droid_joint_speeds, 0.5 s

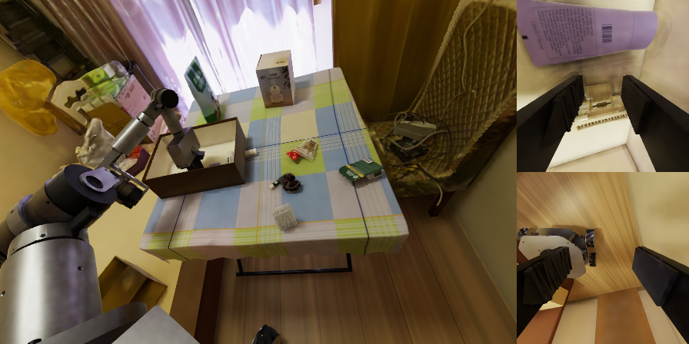R joints 136 -70 -54 -107 13 149 -8, 440 -444 -1, -30 2 -95, 1 -100 -2, 72. L joints 45 37 -99 -76 -63 113 45, 543 635 28, -22 -13 -97, -81 -52 26, 44. Base. Head 35 54. Camera 291 27 596, 44 51 -74, 50 -82 -27

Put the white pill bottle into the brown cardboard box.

[0.00, 0.00, 0.00, 0.00, 0.00, 0.00, 0.00, 0.00, -0.06, -0.08, -0.01, -0.05, -0.07, 0.13, -0.06, 0.40, 0.000, 0.000, 0.000, 0.00, 0.00]
